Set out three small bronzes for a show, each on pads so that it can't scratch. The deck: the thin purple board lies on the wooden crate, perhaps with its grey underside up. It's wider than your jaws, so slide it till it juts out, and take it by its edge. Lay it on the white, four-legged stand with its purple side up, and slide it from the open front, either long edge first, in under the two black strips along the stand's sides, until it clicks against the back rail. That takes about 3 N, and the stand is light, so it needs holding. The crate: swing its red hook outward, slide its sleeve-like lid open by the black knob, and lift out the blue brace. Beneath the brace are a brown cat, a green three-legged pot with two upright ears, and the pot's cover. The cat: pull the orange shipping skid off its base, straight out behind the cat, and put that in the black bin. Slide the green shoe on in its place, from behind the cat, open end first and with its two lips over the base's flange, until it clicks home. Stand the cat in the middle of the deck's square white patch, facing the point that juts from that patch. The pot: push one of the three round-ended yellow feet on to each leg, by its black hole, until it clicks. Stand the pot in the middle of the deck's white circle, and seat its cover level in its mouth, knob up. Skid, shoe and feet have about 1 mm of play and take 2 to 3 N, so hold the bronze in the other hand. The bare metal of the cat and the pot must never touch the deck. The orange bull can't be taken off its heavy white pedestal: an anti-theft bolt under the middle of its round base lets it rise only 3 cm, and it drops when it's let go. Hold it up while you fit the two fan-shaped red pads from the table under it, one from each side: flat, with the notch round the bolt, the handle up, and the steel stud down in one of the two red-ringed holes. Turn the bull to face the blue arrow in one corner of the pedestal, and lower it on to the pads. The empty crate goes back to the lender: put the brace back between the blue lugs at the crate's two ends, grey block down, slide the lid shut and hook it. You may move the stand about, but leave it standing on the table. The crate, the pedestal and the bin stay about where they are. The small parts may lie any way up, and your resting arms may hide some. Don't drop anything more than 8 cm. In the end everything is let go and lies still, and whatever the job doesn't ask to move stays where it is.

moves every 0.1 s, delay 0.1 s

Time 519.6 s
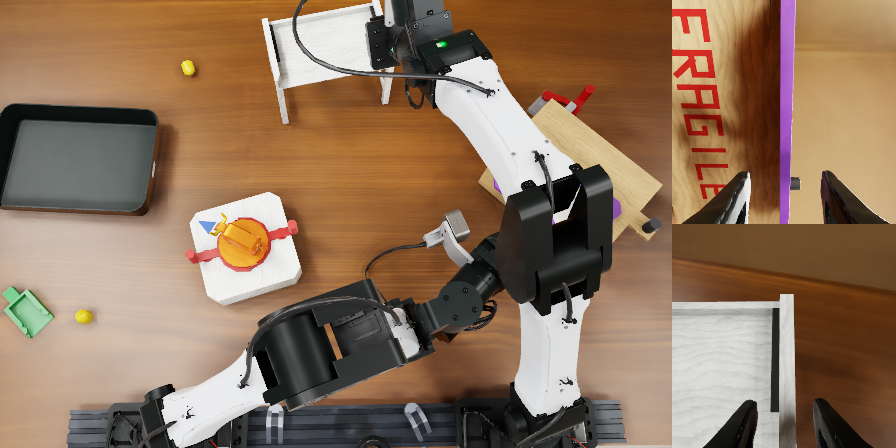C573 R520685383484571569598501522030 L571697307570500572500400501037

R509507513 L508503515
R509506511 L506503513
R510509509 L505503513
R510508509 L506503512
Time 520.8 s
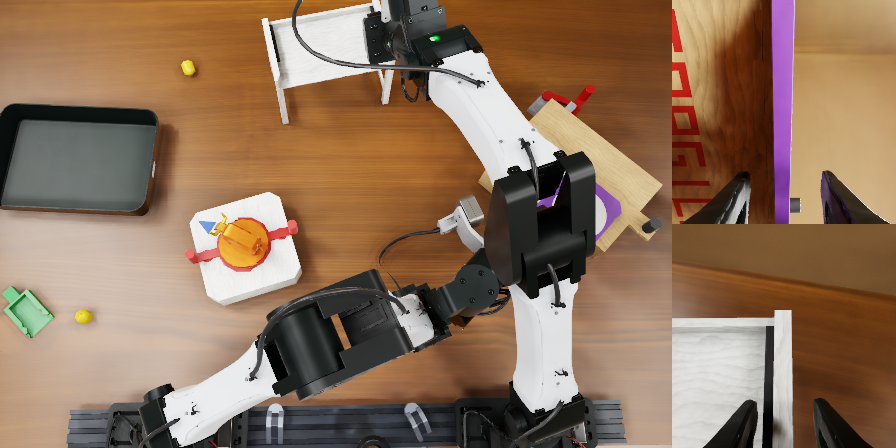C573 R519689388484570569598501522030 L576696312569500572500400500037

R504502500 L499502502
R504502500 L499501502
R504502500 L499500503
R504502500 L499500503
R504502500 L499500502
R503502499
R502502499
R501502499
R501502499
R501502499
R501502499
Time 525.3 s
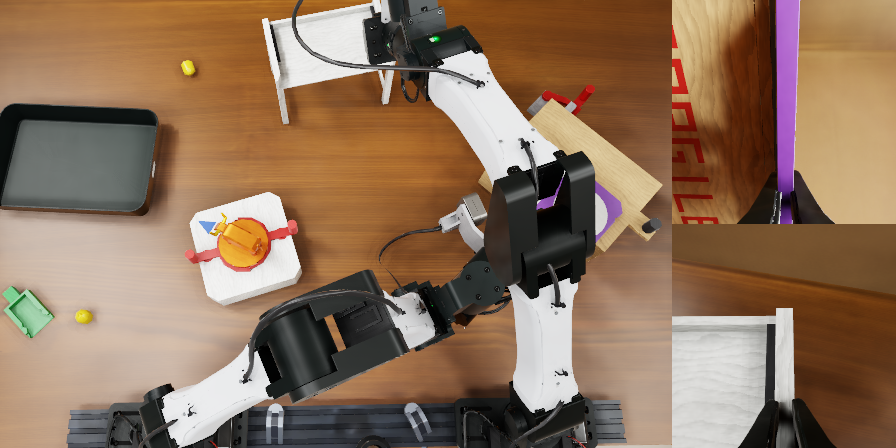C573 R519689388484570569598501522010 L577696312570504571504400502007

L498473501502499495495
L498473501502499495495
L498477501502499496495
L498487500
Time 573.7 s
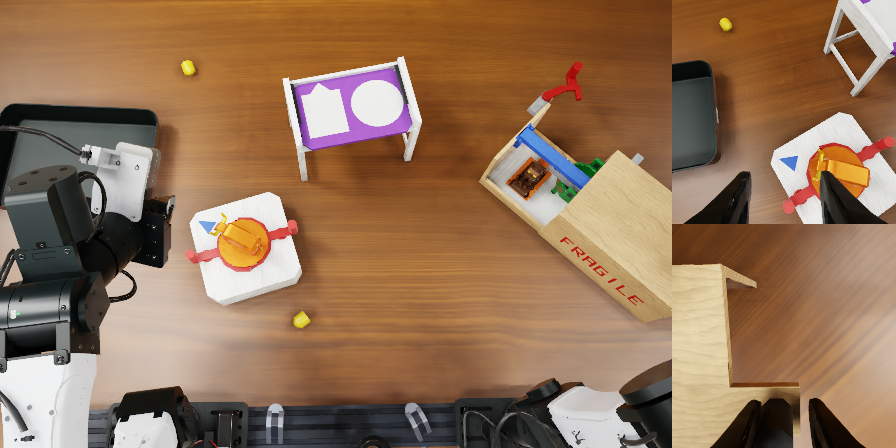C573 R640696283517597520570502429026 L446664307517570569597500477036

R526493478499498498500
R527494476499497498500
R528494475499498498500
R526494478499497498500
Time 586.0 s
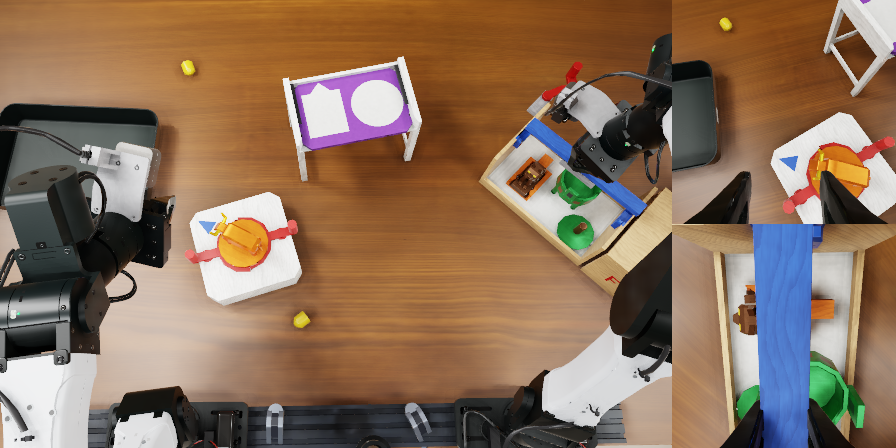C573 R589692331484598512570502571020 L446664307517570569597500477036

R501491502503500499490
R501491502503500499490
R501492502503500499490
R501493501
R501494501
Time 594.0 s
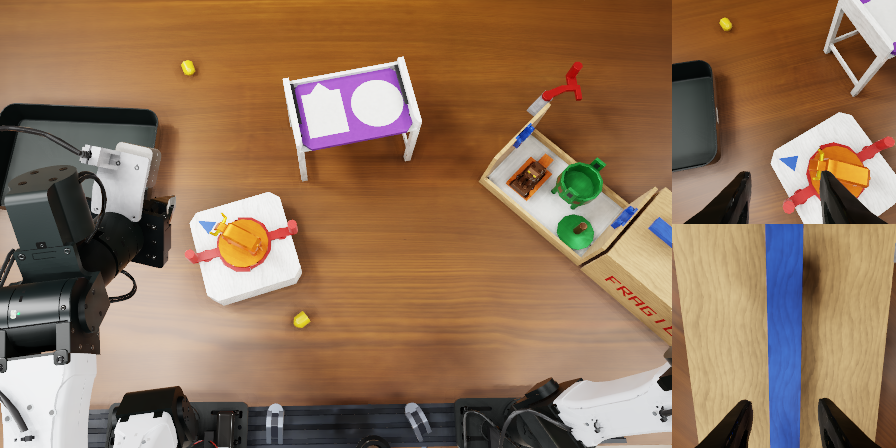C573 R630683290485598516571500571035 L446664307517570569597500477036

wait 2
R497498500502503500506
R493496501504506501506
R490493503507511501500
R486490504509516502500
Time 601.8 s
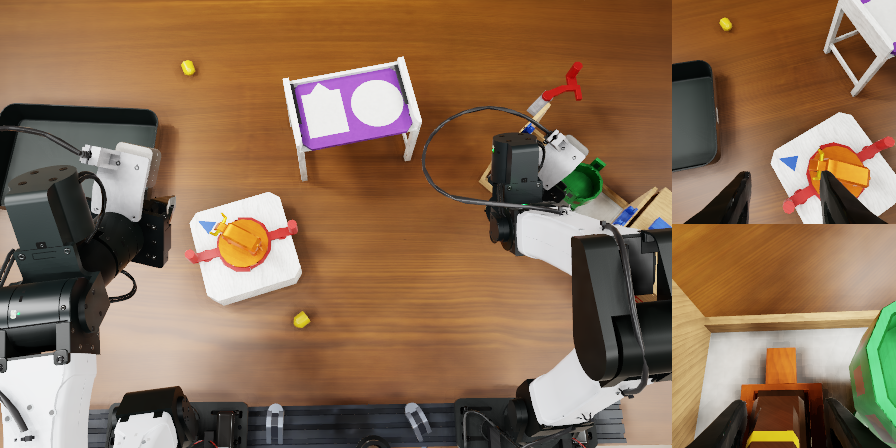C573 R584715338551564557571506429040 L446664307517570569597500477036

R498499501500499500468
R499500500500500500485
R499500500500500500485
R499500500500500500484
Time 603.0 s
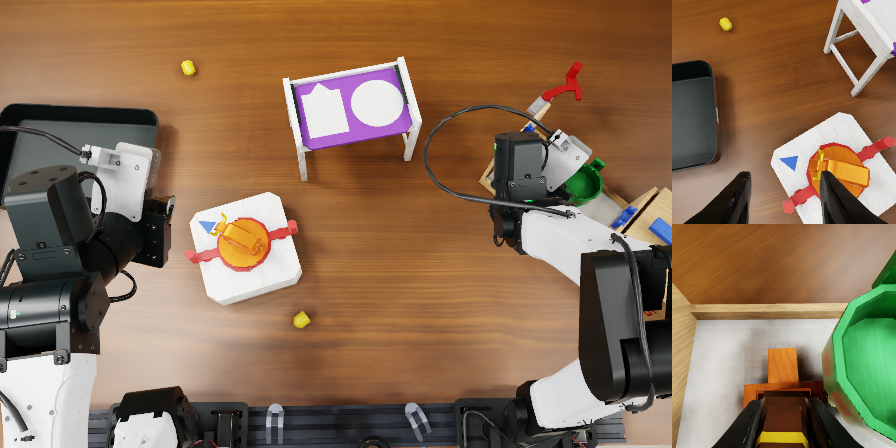C573 R585713334552568552571500429025 L446664307517570569597500477036

R499473514508500501490
R499474514508500500490
R499474514508500500490
R500478511507501500490
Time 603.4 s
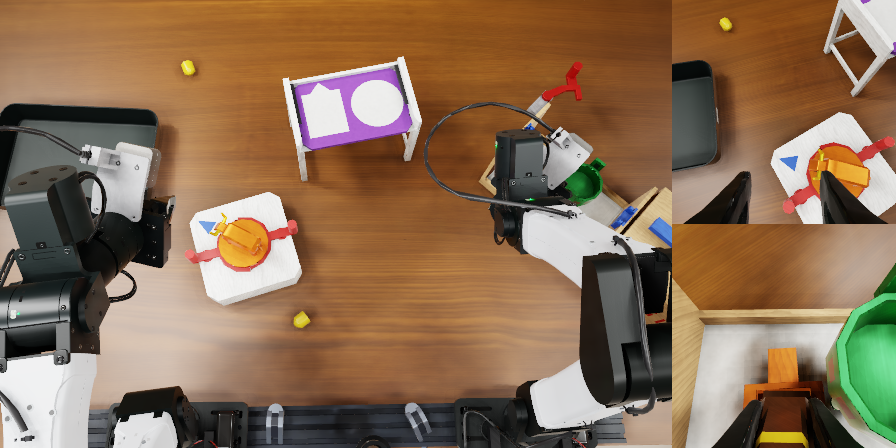C573 R584711336551567553571502430025 L446664307517570569597500477036

R500486507505501500490
R501495502
R501499500
hold
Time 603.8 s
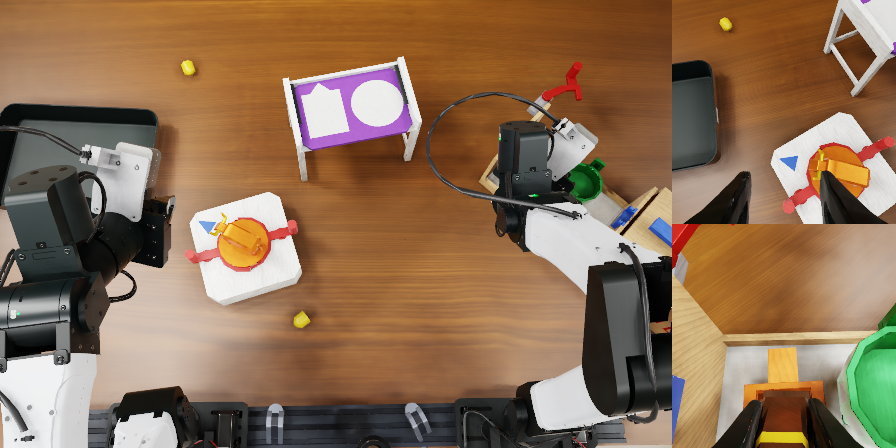C573 R584707338551565557571505430025 L446664307517570569597500477036

R497494499
R493490497501500498490
R492487488499498496490
R494488481497497495490
R498482478496496492490 L507502498501503500500
R500481477496493489490 L514505496503507501500
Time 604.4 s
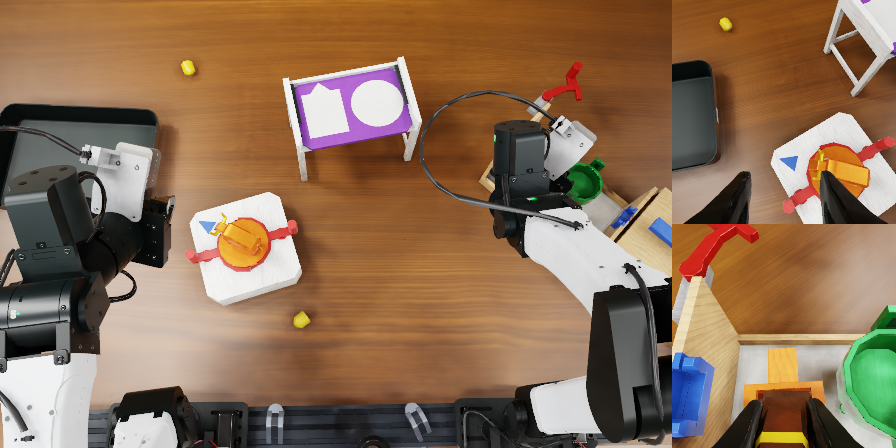C573 R581701336551563559573505432025 L446664307517570569597500477036

R502479479497490486490 L518505497507510502500
R504479481496488483490 L522504498510513502500
R508482483495487482490 L526503499513516503500
R509484484495486482490 L529503498514519504500
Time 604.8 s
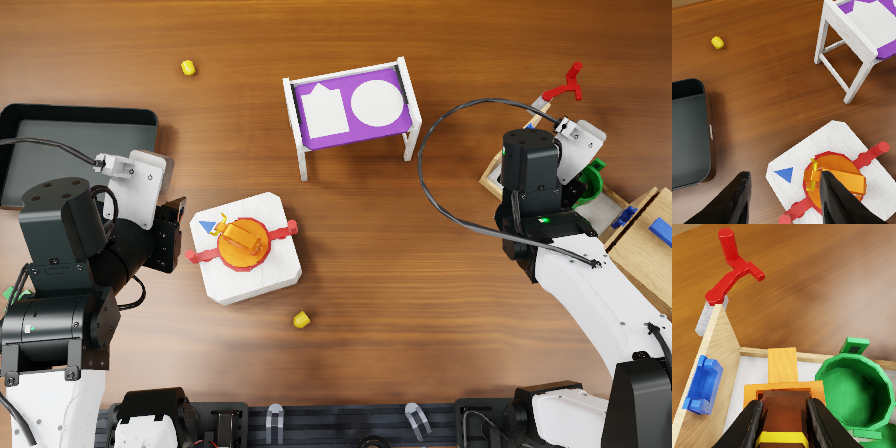C573 R582689332552555566579498439025 L450664307521564574595505470036

R509486484494485481490 L531504497515520504500
R508487484494484480490 L531504497515521504500
R504489486494484480490 L532504497515521505500
R501491487493483480490 L533504497515522505500
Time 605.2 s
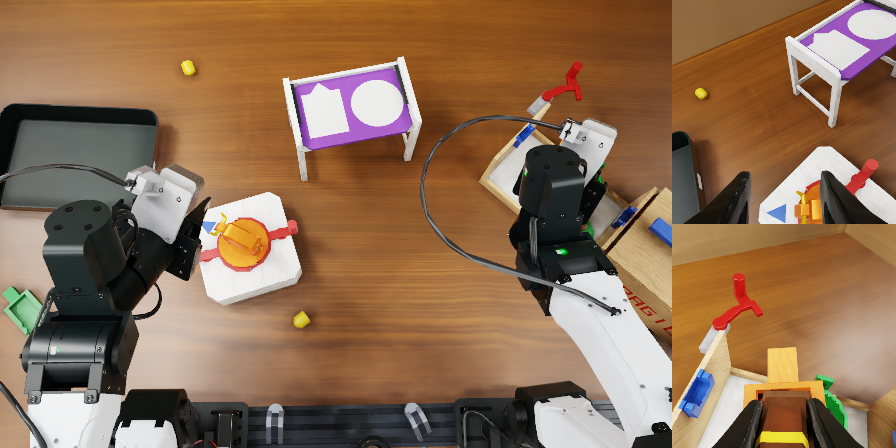C573 R584678328551543574585485450025 L458664308532550581588516455036

R498493488493482480490 L533504496515522505500
R497493488493482480490 L532505495515521505500
R494494489494482480490 L533510497513521505500
R493496491494482480490 L533516498510522506500
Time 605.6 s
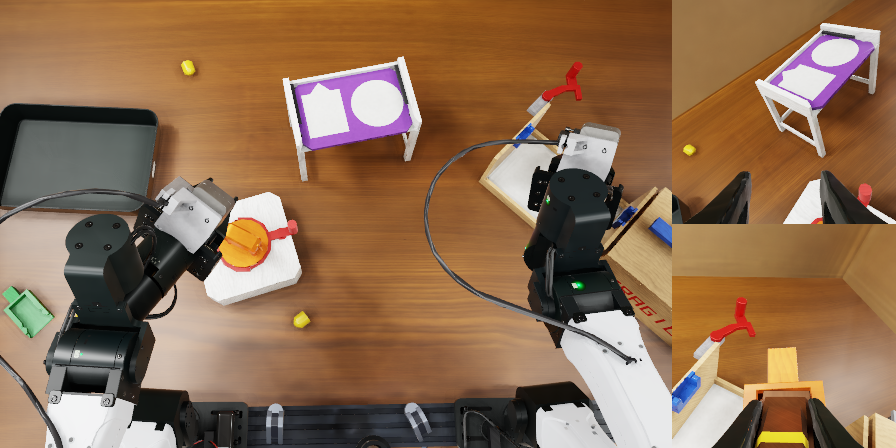C573 R584670324548533582587469462025 L467663309546536581577529444036

R491499491494482480490 L532515497511522506500
R489500492494481480490 L532513496512522506500
R487503492494481480490 L533509494514522505500
R485504492494481481490 L533507492515522505500
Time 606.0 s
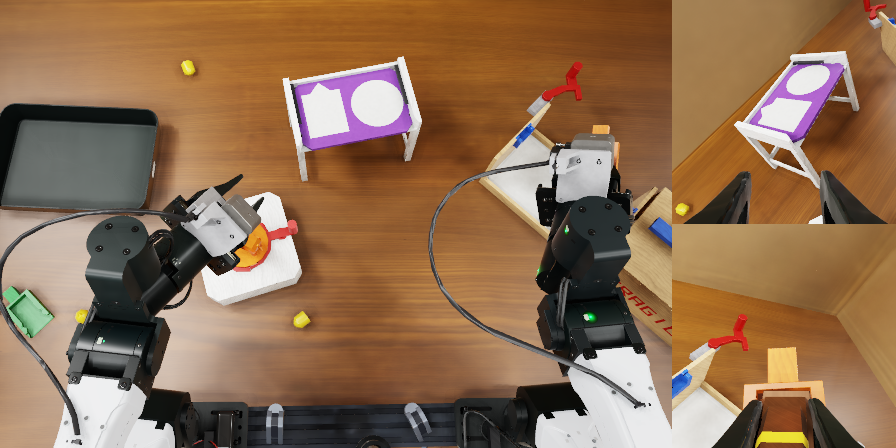C573 R583663321541524588584452474025 L476664310560525576564543436036

R483507493494481480490 L533508492515522505500
R481508493494480480490 L532509491515522506500
R476512493494479480490 L532509491514522506500
R471513493494478480490 L531510490514522506500
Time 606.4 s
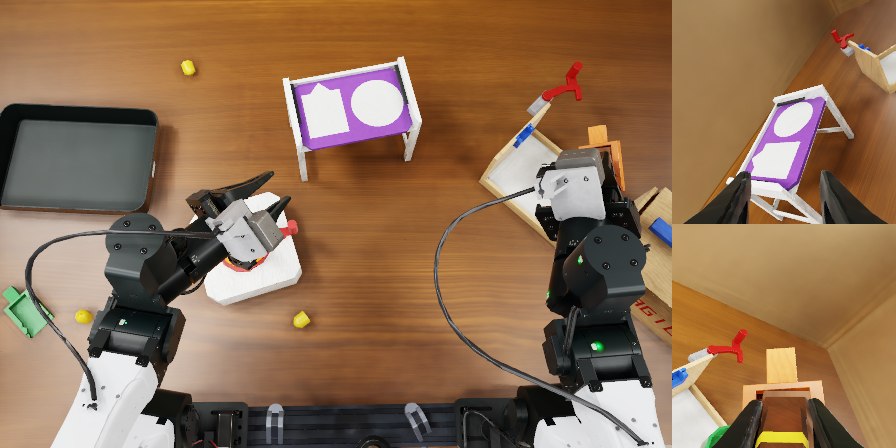C573 R579658317531516594577437485025 L485664311573514567549558434036

R469516494494478480490 L531501492517521505500
R468517494494478480490 L531495494518521505500
R467519493494478480490 L531497494518521505500
R466521493495478480490 L532495495520521505500
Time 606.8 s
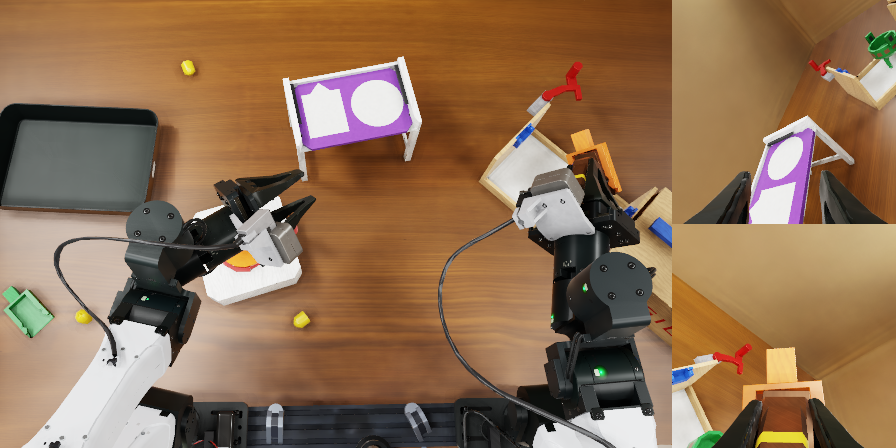C573 R574656313518511598565424496025 L493664311584507554533571438036

R466522492495479480490 L532492495521522505500
R465524492495479480490 L532494494521522505500
R465523492495479480490 L531494494521522504500
R465521491496480480490 L531495494521522504500
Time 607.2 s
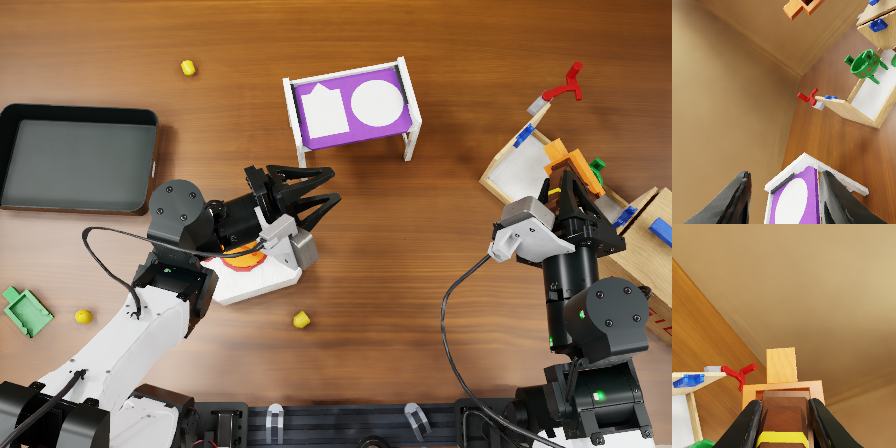C573 R566656310503507600550413505025 L502664311593503537518583448036

R465517490498480480490 L530496494521522504500
R465516490499480480490 L530496493521522504500
R467517490499482480490 L530496493522521504500
R469520491498484480490 L529496493522521504500
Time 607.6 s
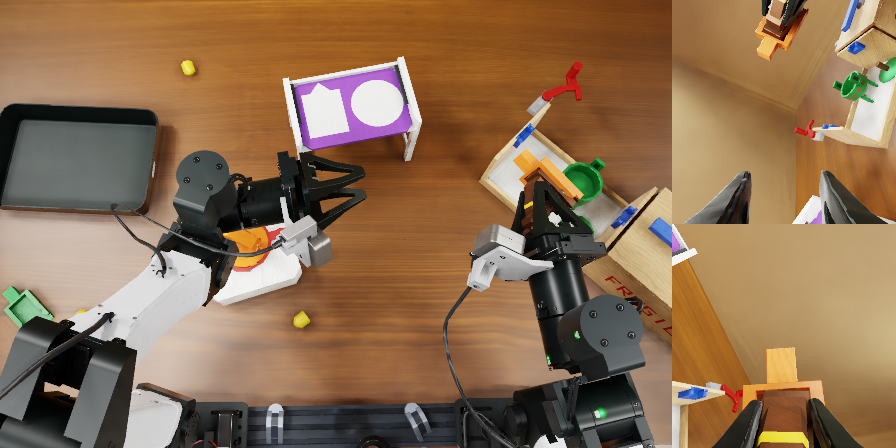C573 R558655306489505599532406509025 L511664311598502517505592461036

R469524491497484480490 L529497494521520503500
R469527491497485480490 L530497494520519502500
R476525494496488485490 L521497493515514501500
R487522498496493490490 L520498495512509500500
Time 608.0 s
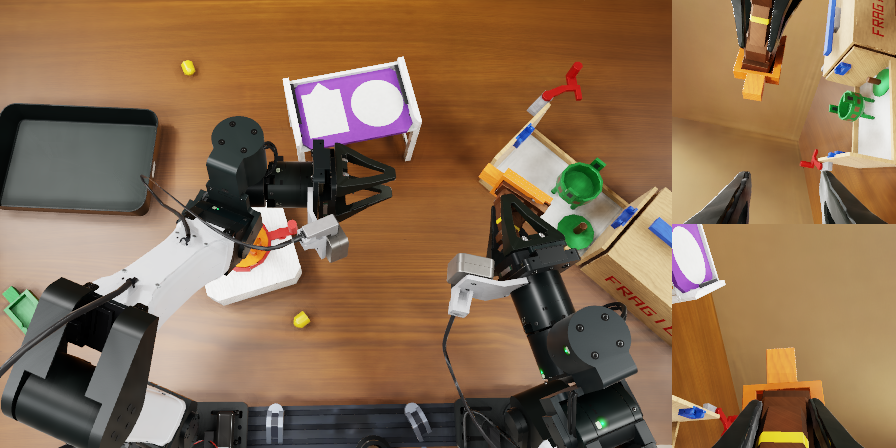C573 R548657302474507596514402510025 L520664311600505500496597477036

R494519501496497494490 L519498498509505500500
R495519501496497496490 L521500500506503501500
R495519501496497496490 L518500502504501501500
R495519501495497497490 L516498504503500500500
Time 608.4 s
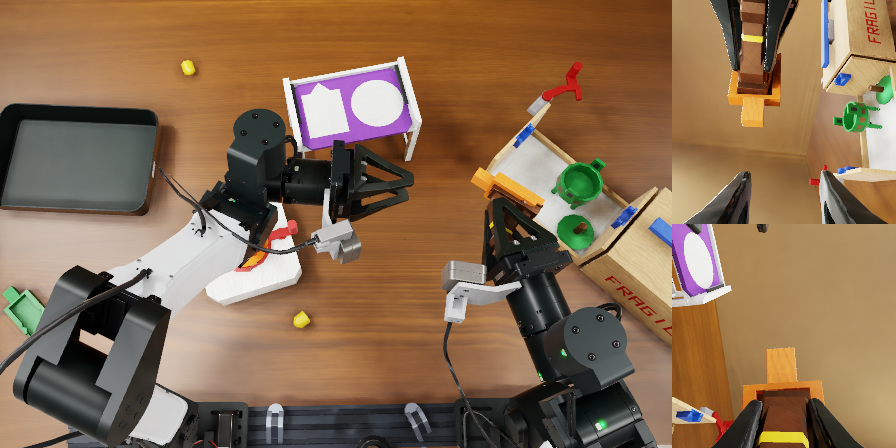C573 R547658301472508596509401510025 L525664309600505494494599485036

R495515501496498498490 L514498504
R496509501497498499490 L513497504
R496507501 L513496503502499499500
R497504501 L514496503
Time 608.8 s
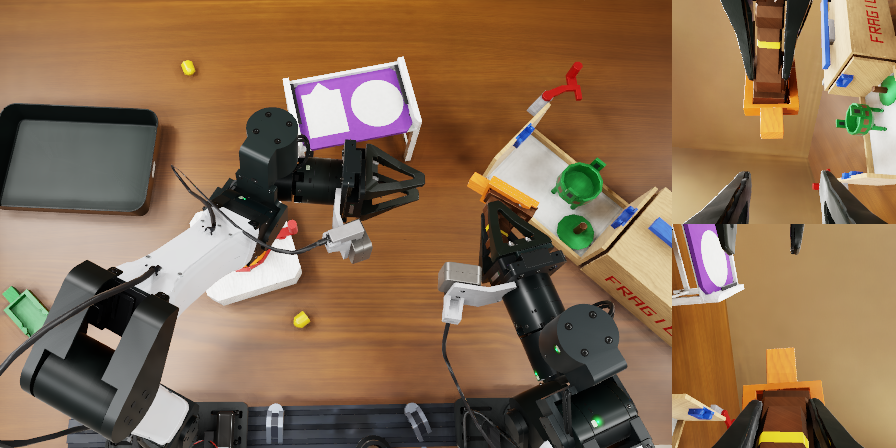C573 R547661302472511595507401513025 L528663309600505494494599487036

R498502500 L513497503
L509497504
L507497504
L506498503
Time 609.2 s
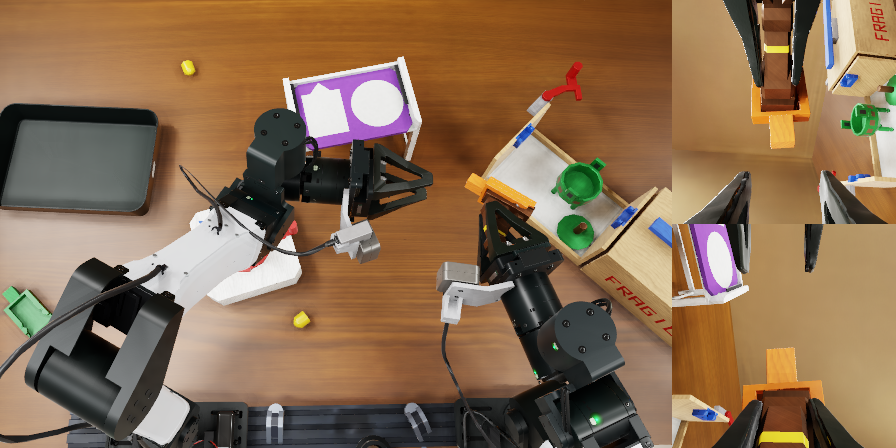C573 R547662302472512595507401514025 L530663309600505494494599489036

L506498503
L506498503
L505498503
L504499502
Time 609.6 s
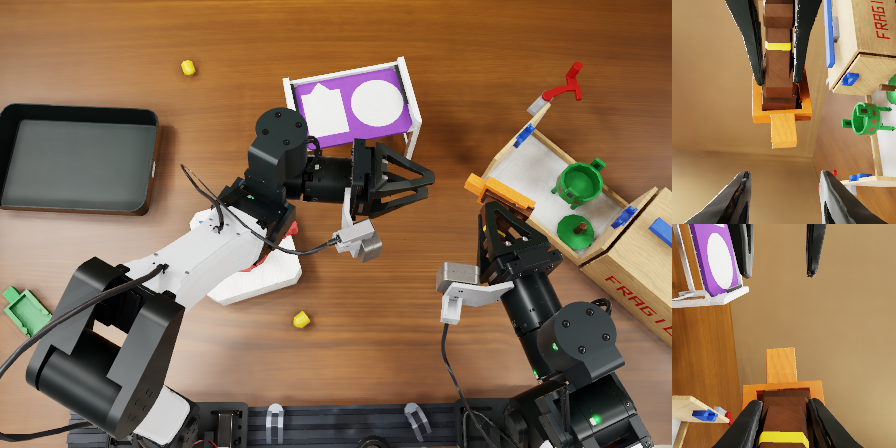C573 R546662302471512595507401514025 L530663310600505494494599489036

L502499501
hold
hold
hold
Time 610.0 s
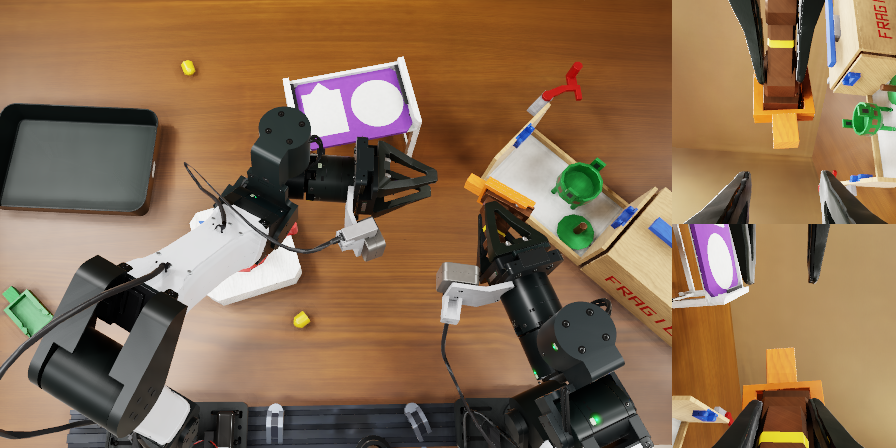C573 R546662302471512595507401514025 L531663310600505495494599488036

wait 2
L505499499
L509499499
L516498499
L519498500
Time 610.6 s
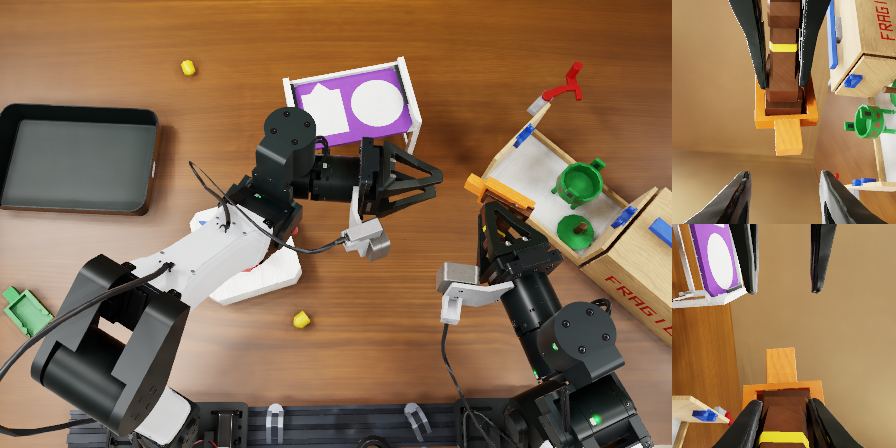C573 R546662302471512595507401514025 L533662310600505494495599488036

L514498501
L512499501
L512500502
L513501501
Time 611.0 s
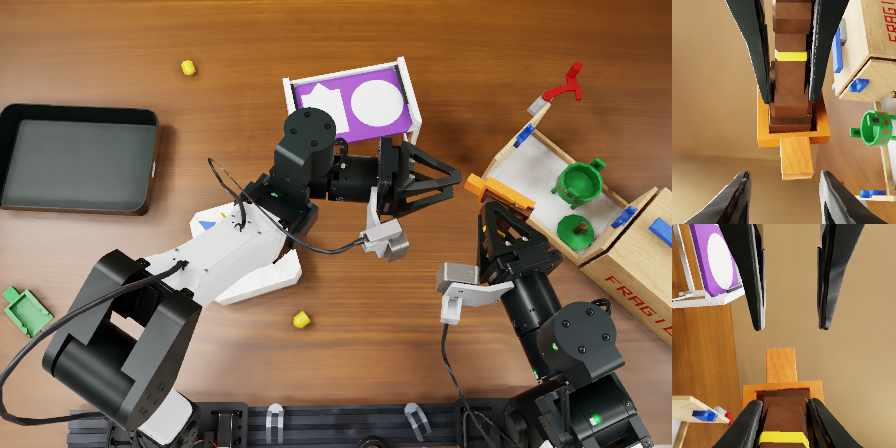C573 R546662302471512595507401514025 L539661309600505494495599489036

L508501501
L506501502
L506501502499499500500
L508502501
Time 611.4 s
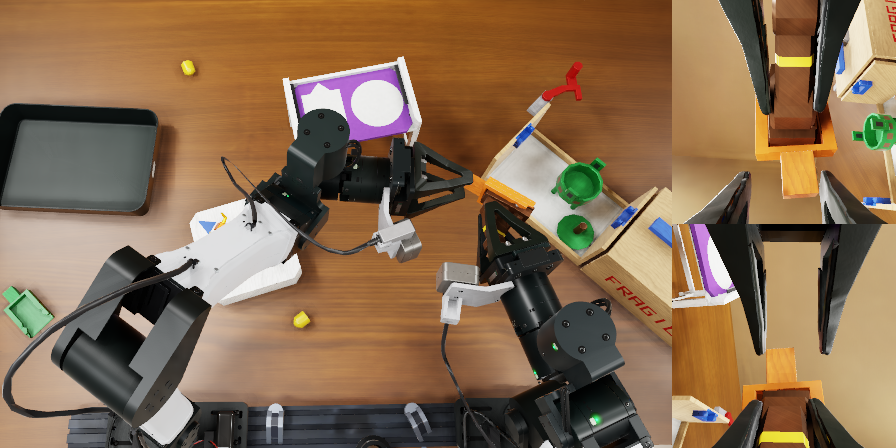C573 R546662302471512595507401514025 L542661309600505494495599489036

L507502500
L505501500
L505500501
L503500501
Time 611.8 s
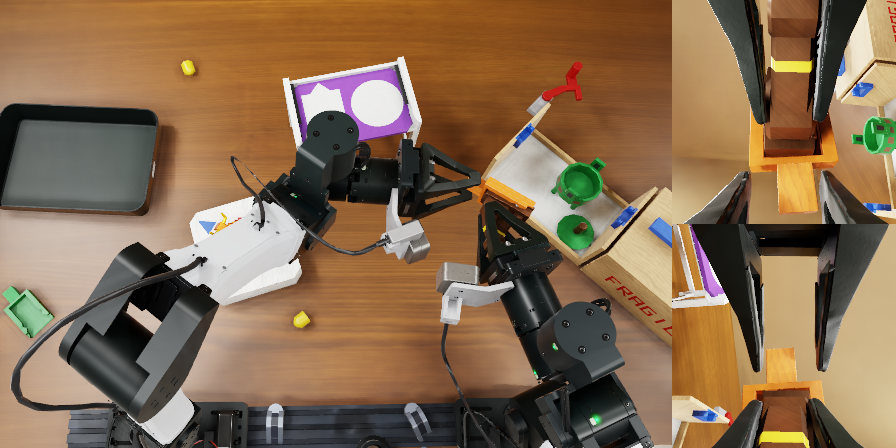C573 R546662302471512595507401514025 L544662309600505494494599488036

L501500501
hold
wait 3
L499500501501500500495
L499500501501500500495
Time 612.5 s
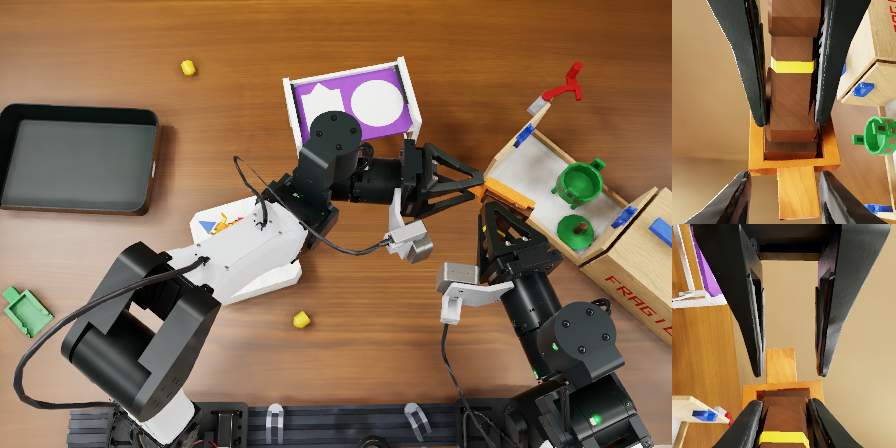C573 R546662302471512595507401514025 L545662309600505494494599488035

L499500501501500500495
L499500501500500500495
L499500501500500500495
L499500501500500500495
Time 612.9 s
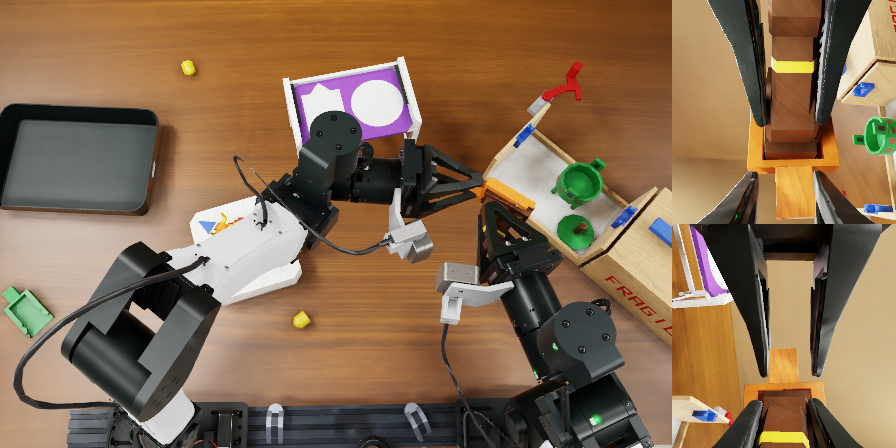C573 R546662302471512595507401514025 L545662309600505494494599488028

L500500501500500500495
L500500500500500500495
L500500500500500500495
L500501500500500500495
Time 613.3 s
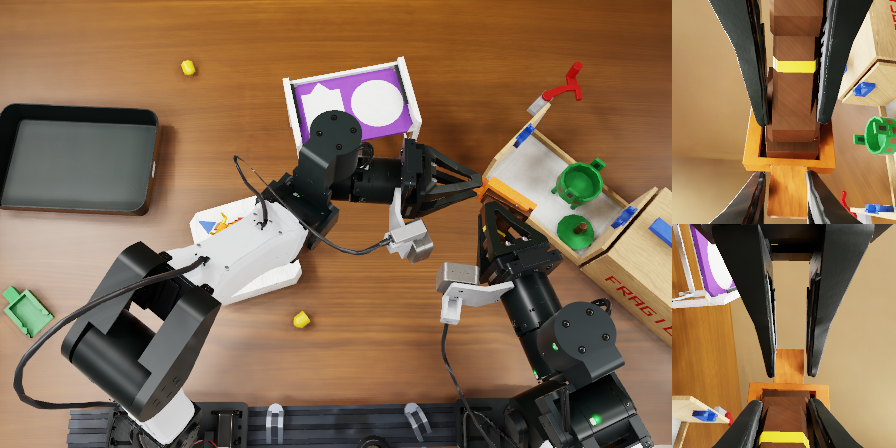C573 R546662302471512595507401514025 L545662309600505494495599488021

L500501500500500500495
L500501500500500500495
L500500500500500500495
L500500500500500500508
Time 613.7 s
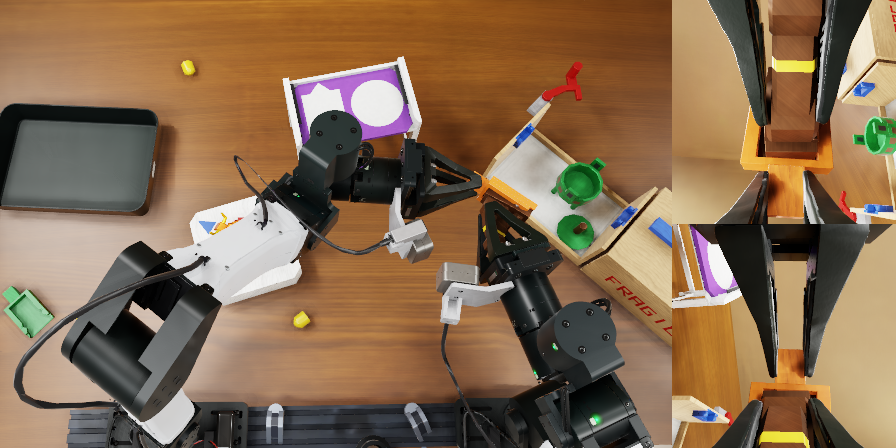C573 R546662302471512595506401514025 L545662309600505494494599488018

hold
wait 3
R506500501500503500490 L493502512501496500500
R511500503500506499490 L486505524501492501500
R511500503500506499490 L486505521500494501500
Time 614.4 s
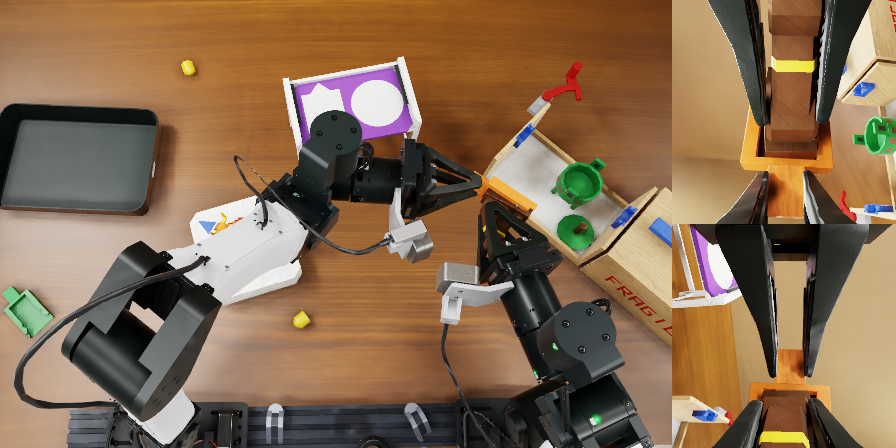C573 R546662302471512595506401514025 L545662309600505494494599488018

R510500502500506499490 L485505518500495501500
R511500502500506500490 L484503519500495501500
R512499503500507500490 L483503520500494501500
R508499501500504500490 L486503514500496501500
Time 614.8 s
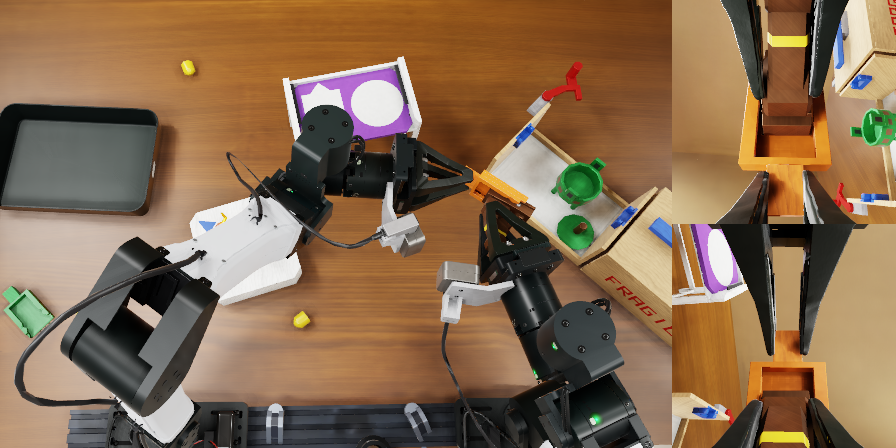C573 R547662302473512595506401514025 L542663312600505496494599488018

R505499501 L490503508500499501500
R503499500501501500490 L490503505
R501499500 L490502504500501500500
R500499500501500500490 L489501503
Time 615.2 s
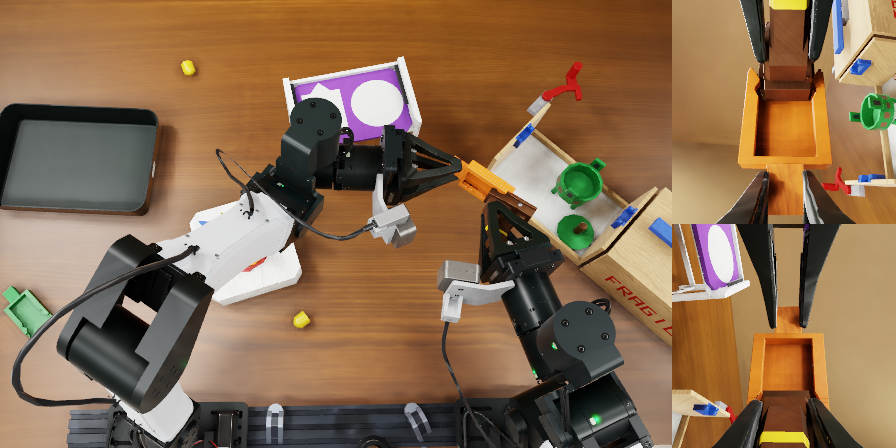C573 R547663302473513596506401515025 L539663315600505498494599488018

R500499500500500501490 L487501502500503500500
R499499499500499501490 L486501502500504500500
R498499499501498501490 L486501501500505500500
R497498499 L484500502500505500500
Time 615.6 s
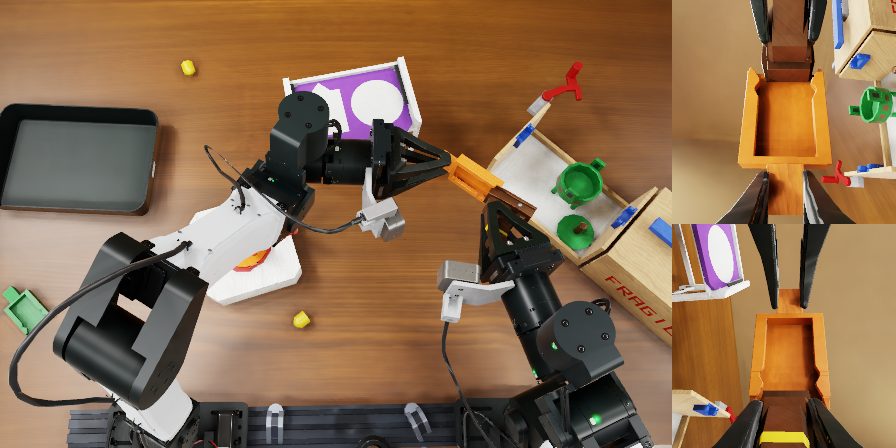C573 R547663302473513596506401515025 L536663317600505498495599487018

R497499499501498501490 L483499503501504500500
R498499499 L485498502501504500500
R498499500 L487497501501504500500
R498499500 L488496501502504499500
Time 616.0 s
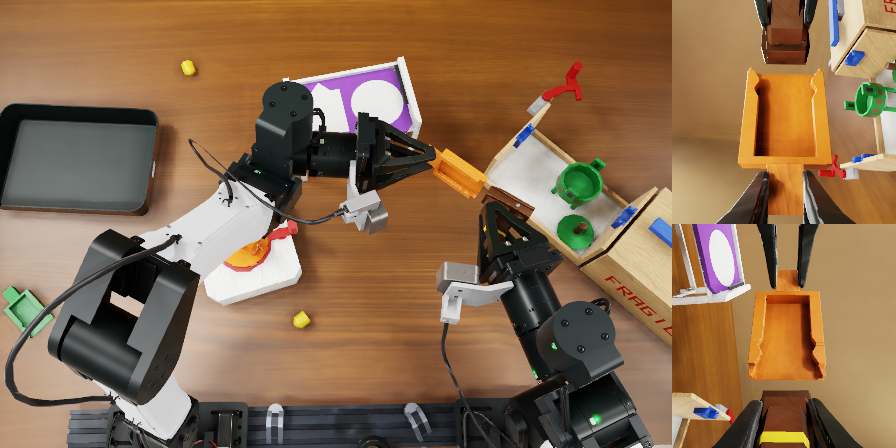C573 R547663302472513595506401515025 L531663319600506496494599487018

R498499499500499500490 L488496501502503499500
L489497501501503499500
L491497500501503499500
L497497498
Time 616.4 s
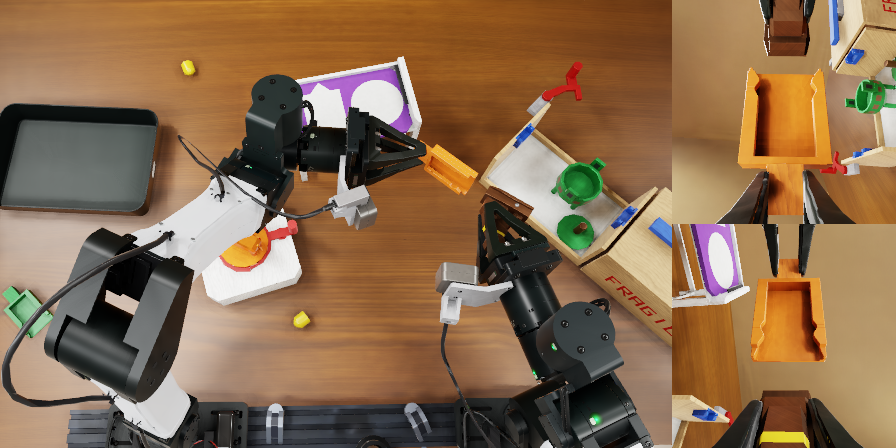C573 R546662302471512595506401514025 L528663320600505495495599488018

L502498496
L504499495
L503499496
L501499498
L501499498
L501499497
L501499497
L501499497
L501499498
L501499498
L501499498
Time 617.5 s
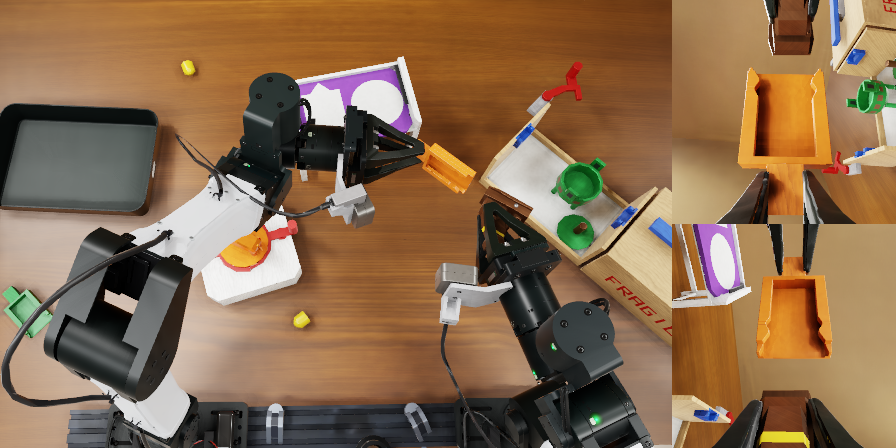C573 R546663302471513595506401515025 L528662320600505495495599488018

L501500498
hold
hold
hold
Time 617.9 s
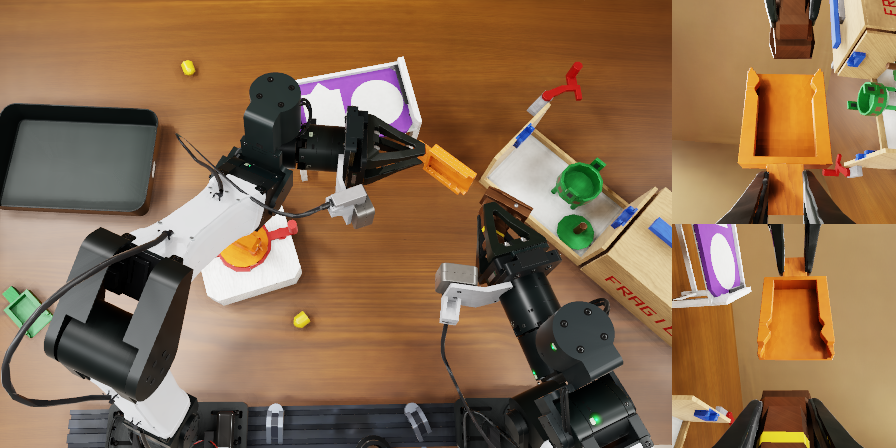C573 R546663302471513595506401515025 L528662320600504494495599488018

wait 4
L495496498498496501490
L489492497496493501490
L482494499491490502484
L475497501486488502484
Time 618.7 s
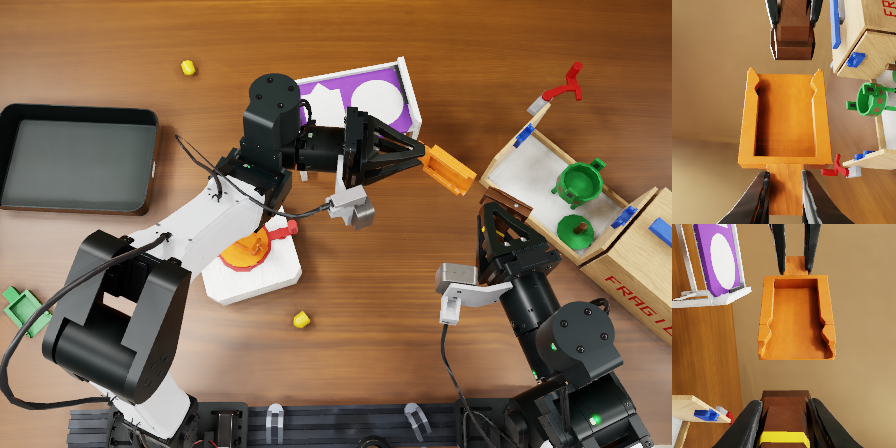C573 R546663302471513595506401515025 L528661319600505495495599487017

L470504505481485503484
L465509510477483504490
L463509510476482504490
L463507510477482503490
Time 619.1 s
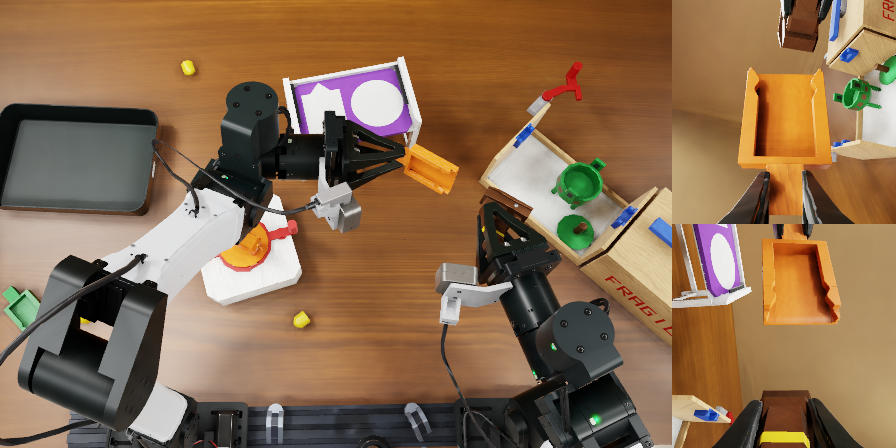C573 R546663302471513595506401515025 L521662320600508504494595469017

L463507509477481503490
L463508509477481503490
L463509508477481502490
L463509508478481502490
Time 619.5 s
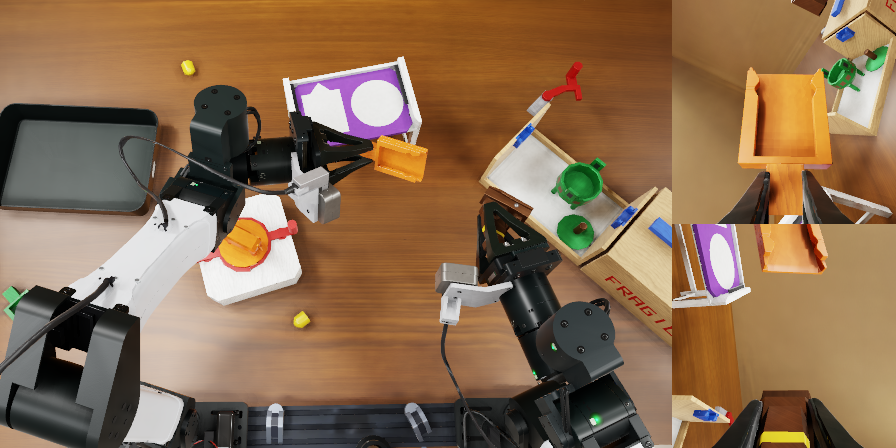C573 R546662302471512595506401515025 L511664322598514517497585447017

L463511507477481501490
L463510507478480501490
L463510506478480501490
L463511506478480501490
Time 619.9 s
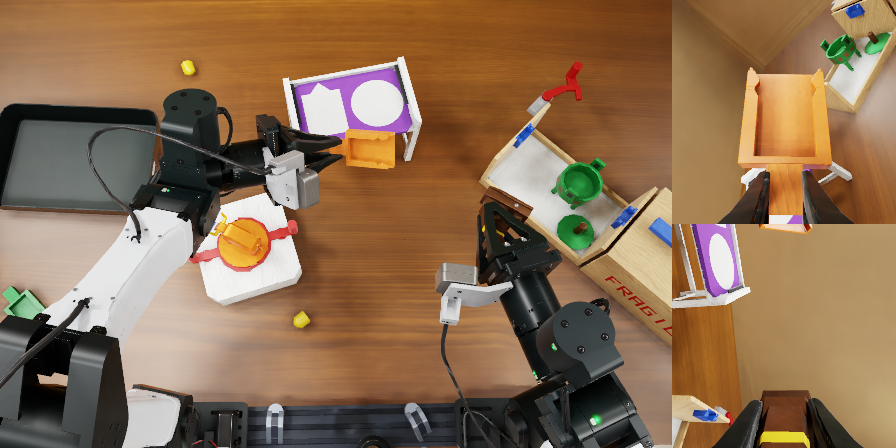C573 R546662302471512595506401515025 L501667325593521529506570429017

L463504509480480500490
L464498512483479499490
L464496511484479499490
L464497510483479499490
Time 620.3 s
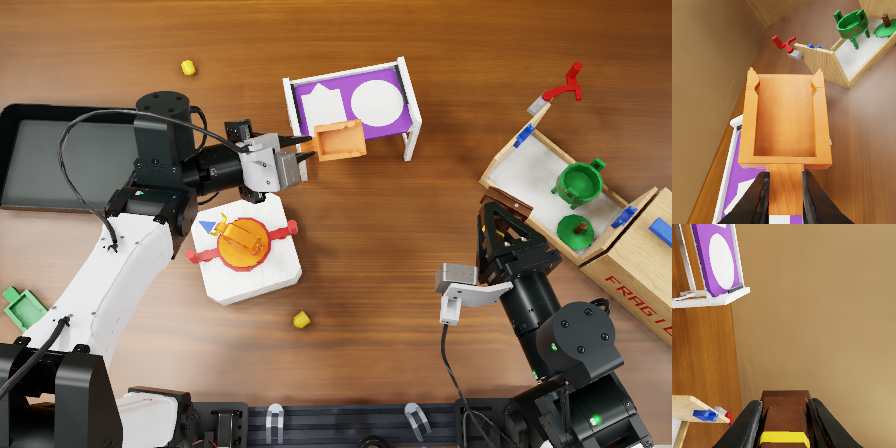C573 R546662302471512595506401515025 L492669327587529539519553417017

L463497511483478499490
L464497511484478499490
L464497510485478498490
L463497510485478498490
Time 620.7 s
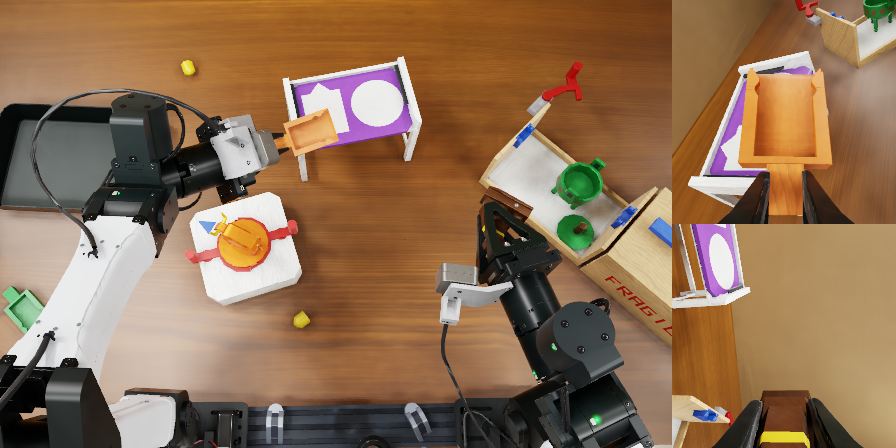C573 R546662302471512595506401515025 L482672329579538548536534413017

L463497509485477498490
L464497509485477498490
L466504509484477499490
L467512510483478499490
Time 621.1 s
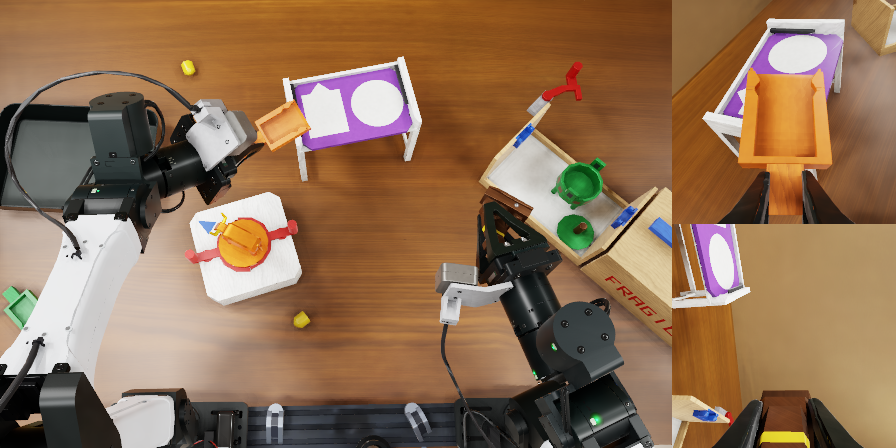C573 R546662302471512595506401515025 L474674331570547554553517417017

L466514510482477499490
L465514510482477498490
L471509508488482499490
L473505507490482499490
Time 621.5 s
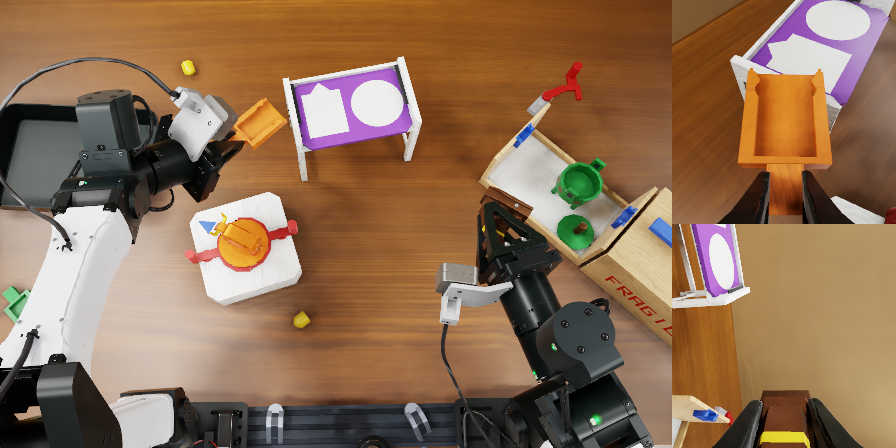C573 R546662302471512595506401515025 L466678334560556557568501427017

L475504505490483500490
L475504505490483500490
L477503505492486500490
L479503504493487500490
